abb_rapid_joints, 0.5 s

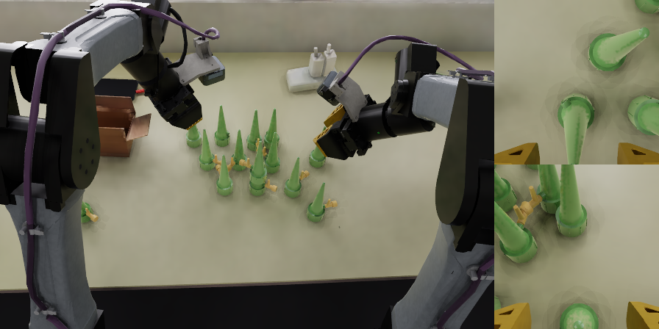R joints -8 104 64 -29 -44 -59, 392 -148 91, 35 65 -67, 87 -49 -2, 42. L joints -8 118 94 -53 18 49, 433 97 94, 18 -34 -92, -86 -51 2, 34. Camera -118 3 705, 58 -2 -81, 0 -100 2
T_ROB_R: MoveAbsJ [-8.0,103.8,63.9,-28.8,-43.7,-59.3], vmax, fine, tool0;
T_ROB_R: g_MoveTo 41.6;
T_ROB_L: MoveAbsJ [-8.4,117.6,94.2,-53.2,18.0,49.2], vmax, fine, tool0;
T_ROB_L: g_MoveTo 33.8;

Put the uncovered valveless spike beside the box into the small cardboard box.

T_ROB_R: g_MoveTo 42.0;
T_ROB_L: MoveAbsJ [-8.8,117.7,93.3,-51.4,17.5,48.4], vmax, fine, tool0;
T_ROB_L: g_MoveTo 33.7;
